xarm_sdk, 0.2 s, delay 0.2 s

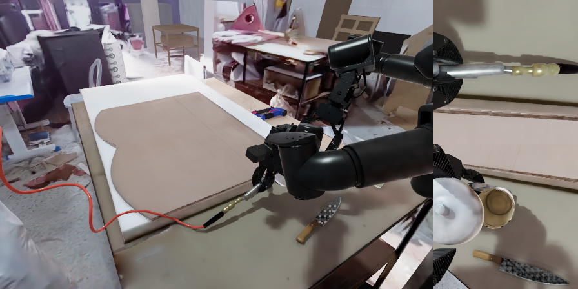R 315 58 248, 18 42 -89, -98 9 -15, 90. L 438 162 83, 20 13 -97, 95 -28 15, 21. Camera 129 820 716, 52 -67 -53, -79 -61 0
right.set_servo_cartesian([315.4, 58.2, 248.4, -170.2, 25.6, -91.1])
right.set_gripper_position(726)
left.set_servo_cartesian([437.9, 162.4, 83.4, 171.1, -10.4, 75.1])
left.set_gripper_position(170)

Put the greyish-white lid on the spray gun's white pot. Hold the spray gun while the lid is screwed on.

right.set_servo_cartesian([323.7, 37.0, 219.6, -170.7, 25.9, -90.7])
right.set_gripper_position(395)
left.set_gripper_position(0)
